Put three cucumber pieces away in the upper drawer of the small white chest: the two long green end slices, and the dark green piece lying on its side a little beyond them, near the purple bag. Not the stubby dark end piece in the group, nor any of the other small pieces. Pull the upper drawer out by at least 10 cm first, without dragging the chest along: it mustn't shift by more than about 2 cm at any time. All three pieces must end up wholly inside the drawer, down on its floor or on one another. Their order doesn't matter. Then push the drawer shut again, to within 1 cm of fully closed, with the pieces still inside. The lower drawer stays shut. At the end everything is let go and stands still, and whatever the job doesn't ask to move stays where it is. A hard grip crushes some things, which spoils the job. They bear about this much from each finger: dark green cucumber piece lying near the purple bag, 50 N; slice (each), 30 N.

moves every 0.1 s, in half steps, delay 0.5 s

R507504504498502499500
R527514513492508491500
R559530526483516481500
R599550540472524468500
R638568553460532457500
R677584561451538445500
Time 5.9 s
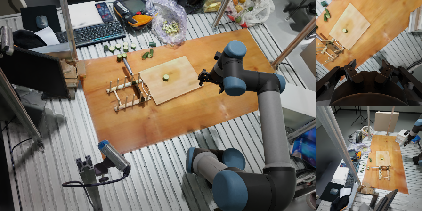C562 R598757408501600502594499467085

R708596567443542434500
R735604568437540425500
R686582553449530439500
R698586552447526435500
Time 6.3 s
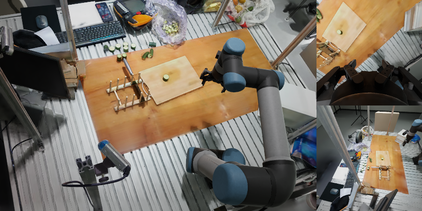C562 R606761412510599493591488461085

R707590553445520434500
R727604557442514428500
R681584545454510444500
R685592547452504443500
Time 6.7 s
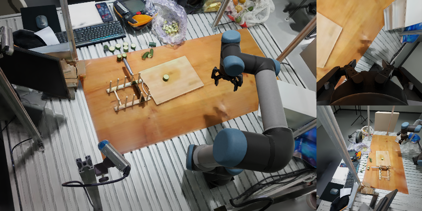C562 R630772420533589467576455453085

R682600548453498446500
R686610550453492446500
R681618550455488449500
R662616546460484457500
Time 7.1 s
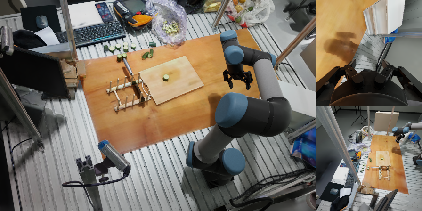C562 R655783426551567447556427461085

R633604536466484467500
R598580526474486476500
R563554515483492486500
R536532509491494492500
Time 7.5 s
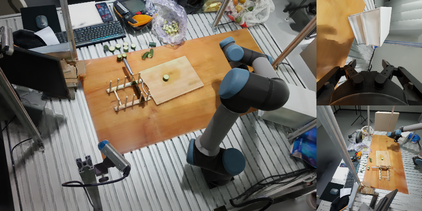C562 R676795432564543436537410477085

R519518504495498497500
R509510500
R504506500
R503504499
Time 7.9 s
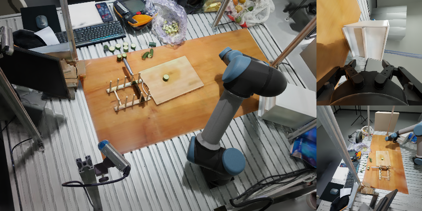C562 R692806437573525436525404491085

hold
hold
hold
hold
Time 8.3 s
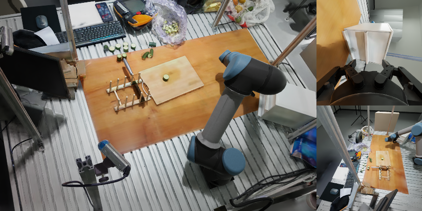C562 R694808437574523437524403493085

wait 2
R509508496501496498460
R517514494501492498460
R526522491503490499460
R530526487503488499490
R533528486503486499460
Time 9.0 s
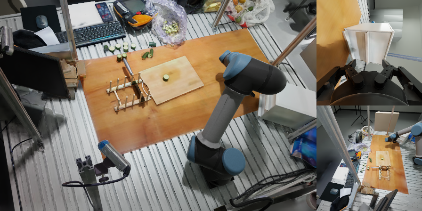C562 R694808437574523436524403493085

R537520487503490499475
R540514486503492499485
R543506485501496498485
R543502485
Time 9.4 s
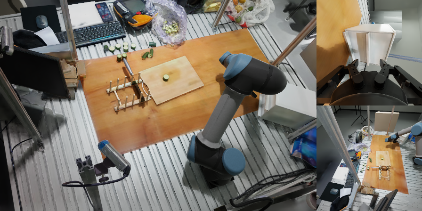C562 R696810437576523439524403493055

R535500487
R524498490
R513500493
R507500495
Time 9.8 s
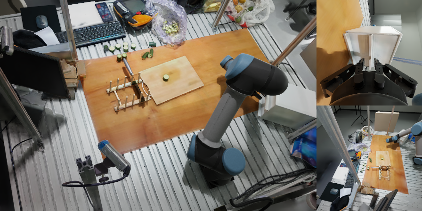C562 R701813435578523442524403493031

R502500497499500502470
R502500497499500502470
R499500497499500502470
hold
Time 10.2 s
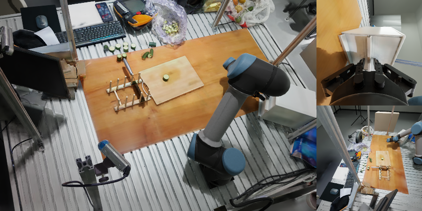C562 R705813434579523443523403493030

R498498499500500500484
R498498499500500500488
R500498500500500500488
R500498500500500500488
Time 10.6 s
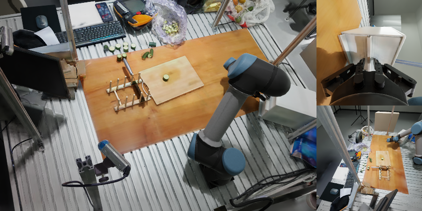C562 R705813434579523443524403494016

R499500502
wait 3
R488500505
R477500508
R466500511
R458500513
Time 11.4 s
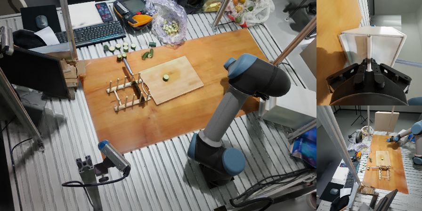C562 R705813433578523442524403494012

R454500516
R457500515
R457500515
R455500514
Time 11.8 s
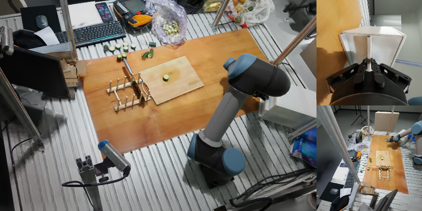C562 R704813434578523442524403494012

R454500516
R453500515
R452502516
R452502516
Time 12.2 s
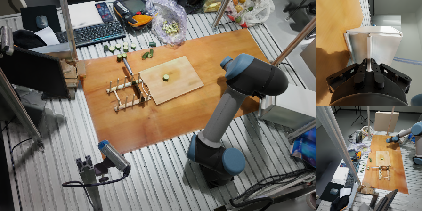C562 R699813435578523442524403494012

R452502516
R452504516
R452504516
R452504516
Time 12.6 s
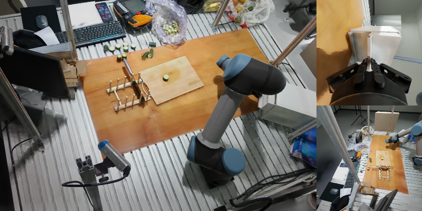C562 R693813437578523442524403494012

R452504516
R452502516
R450502515
R450502515
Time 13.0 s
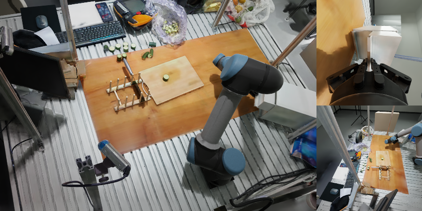C562 R687813438578523442524403494012

R450504515
R454504516
R454504516
R454504516
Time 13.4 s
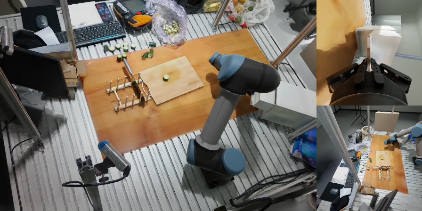C562 R682813440578523442524403494012

R453504515
R452504516
R460504514
R468504512
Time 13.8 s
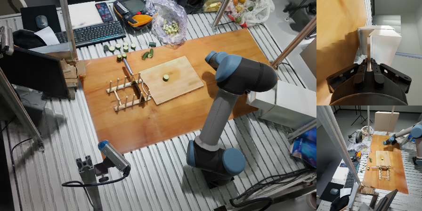C562 R676813441578523442524403494012

R476504510
R485504506500498500522
R491504504500498500522
R494504503500498500522
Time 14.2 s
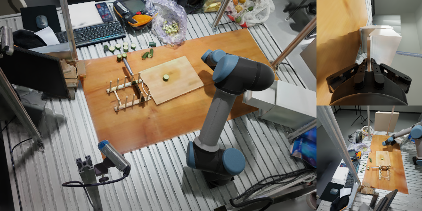C562 R671813443578523442524403494012

R496504502500500500522
R496504502500500500513
R499502502
hold
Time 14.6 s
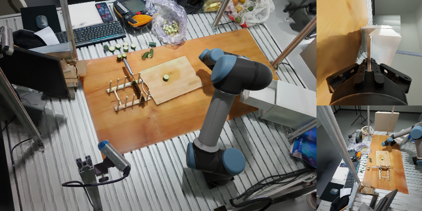C562 R668813444578523442524403494012

hold
hold
hold
hold
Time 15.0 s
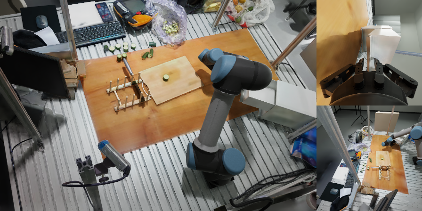C562 R668813444578523442524403494034

hold
R489498503
R478496506
R467492509
R459490511
R462492511
R465484510506502506500
R468478507510502510500
R471470507515504513500
R476470505515504513500
R482466504516504516500
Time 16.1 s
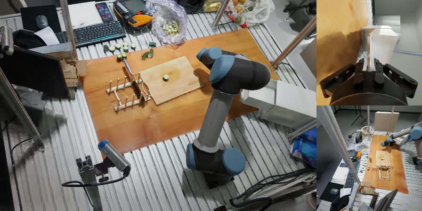C562 R664812445578523442524403494034

R487462502518504517500
R490458501519506520500
R493454501520506521500
R496452500522506522500
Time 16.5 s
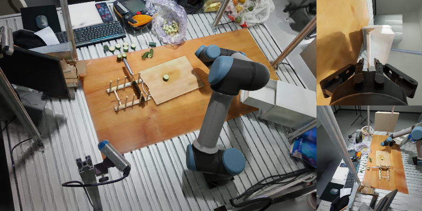C562 R660810446577529443528404489034

R496452500522506522500
R497450498522506522500
R497458498520506518500
R499470497514504512500
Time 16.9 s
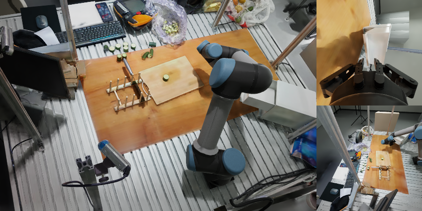C562 R659806447573538443534408482034

R499480497509502508500
R502488497504502505500
R502494497
R502496497
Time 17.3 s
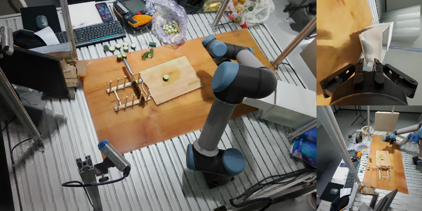C562 R658800447568549446541413473034

R502498497
R502498497
hold
hold
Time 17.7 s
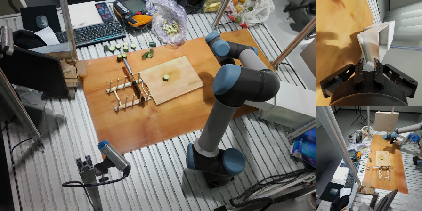C562 R658798447566553447544415469034

hold
hold
hold
hold
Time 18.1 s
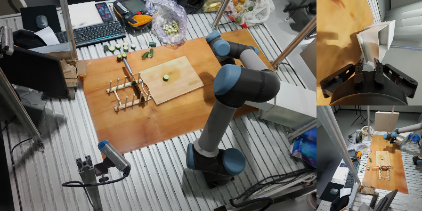C562 R658798447565554447544416469034

R489504512503500502500
R455516543511498509500
R401536586522498517500
R330556638535496531500
R348550623530496528500
R285564656537492540500
R331548620528492532500
R260558652537488544500
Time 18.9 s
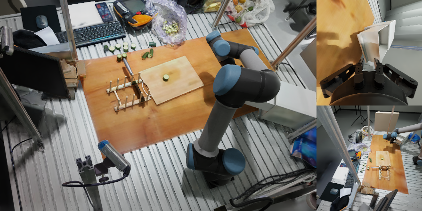C562 R653799451563558449547419466034

R308544616529490535500
R230552644537484548500
R284540610527486538500
R207542628532480553500
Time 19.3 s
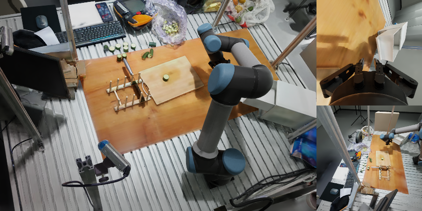C562 R632806467555573460558432456034

R269532595525484542500
R198530603530478553500
R265522574522482542500
R211516573524476551500
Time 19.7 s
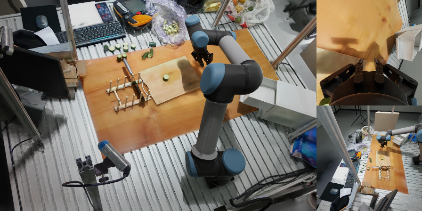C562 R605811483543586473571449451034

R278512551518482538500
R244506546519478543500
R246502535518476545500
R277500525515478538500
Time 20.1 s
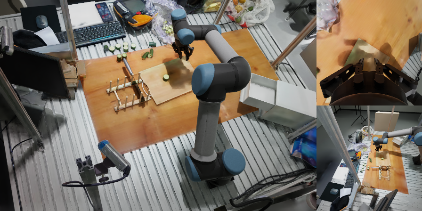C562 R577815494529595485581468452034

R335500515511484529500
R397500508506490517500
R443502502504494509500
R469502501
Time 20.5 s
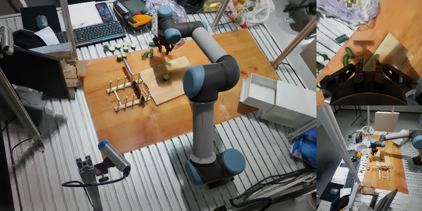C562 R548815500512599495589487457034

R484504500
R488504500
R493504501
R496504500
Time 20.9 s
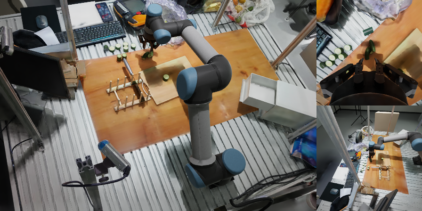C562 R530815502501600500593499462034

hold
hold
hold
hold
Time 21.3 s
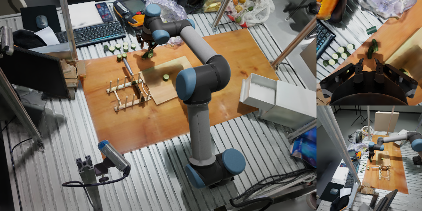C562 R528815502500600500593500463034

hold
R503510499
R502522497498498499500
R503534495498496499500
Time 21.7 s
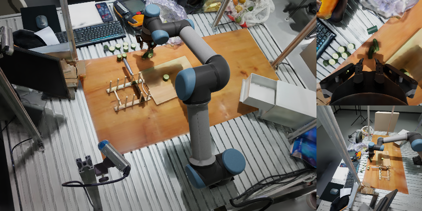C562 R528816502500600500593500463034

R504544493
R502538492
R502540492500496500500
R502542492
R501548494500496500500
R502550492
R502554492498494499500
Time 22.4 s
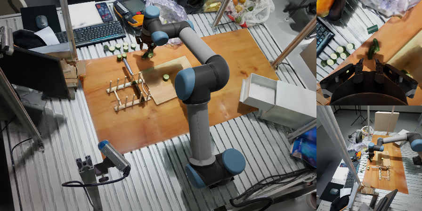C562 R528819502500600500593500464034

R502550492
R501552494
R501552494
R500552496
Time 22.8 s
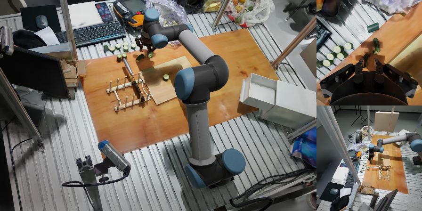C562 R528824501500600500594500466034

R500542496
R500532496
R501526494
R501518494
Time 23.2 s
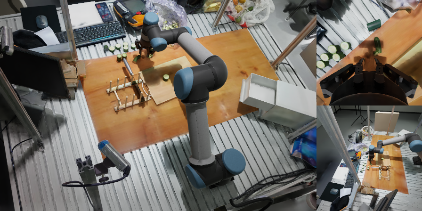C562 R528829501500600500595500467034

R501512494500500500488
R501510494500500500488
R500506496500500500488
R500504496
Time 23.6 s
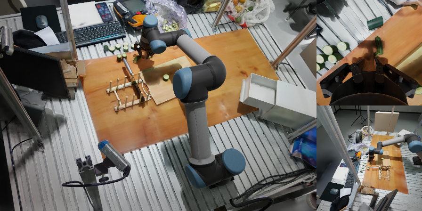C562 R528833501500600500595500468034

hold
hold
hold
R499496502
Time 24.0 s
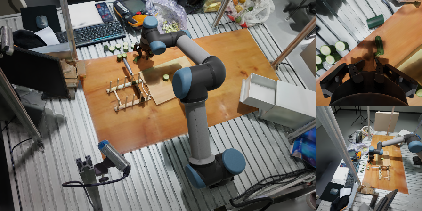C562 R528835501500600500595500468024

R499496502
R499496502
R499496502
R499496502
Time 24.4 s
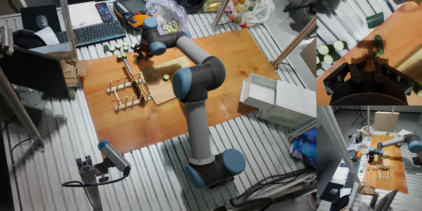C562 R528835500500600500595500468022

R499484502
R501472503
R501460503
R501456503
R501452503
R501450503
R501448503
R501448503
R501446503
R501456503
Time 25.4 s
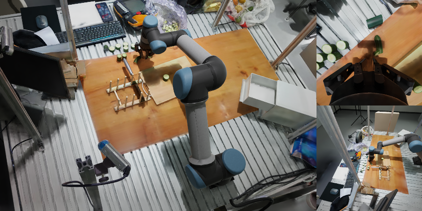C562 R528831500500600500595500468022

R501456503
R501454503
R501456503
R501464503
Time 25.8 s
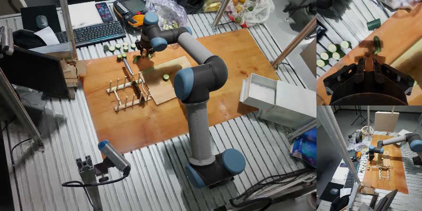C562 R528826500500600500595500468022

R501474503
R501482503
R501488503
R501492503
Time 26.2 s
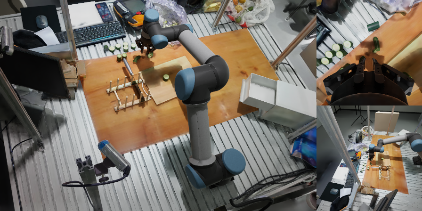C562 R528821500500600500595500468022

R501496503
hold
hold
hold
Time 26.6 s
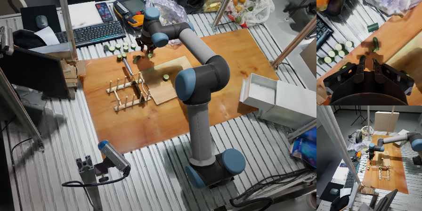C562 R528818500500600500595500468022

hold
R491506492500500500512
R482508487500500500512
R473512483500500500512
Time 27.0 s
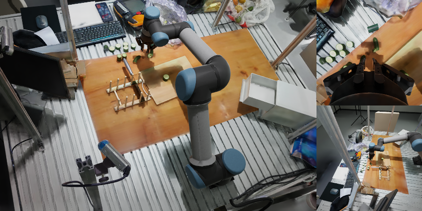C562 R528817500500600500595500468022

R469512478498500499512
R467514477
R468516475
R470518476
R472518477
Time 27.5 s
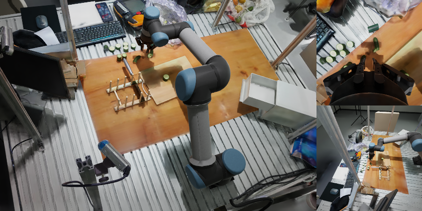C562 R527817500500600501595500468033

R473518478
R475518479
R479520481
R480520482
